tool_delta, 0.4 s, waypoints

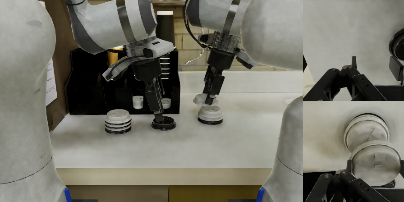R 182 272 778, -24 97 3, -8 1 -100, 76. L 21 274 657, 24 97 0, 7 -1 100, 56. Camera 352, 0 34 94, 100 1 0

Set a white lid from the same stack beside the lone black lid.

R379639523500500503460 L620552464493500467531
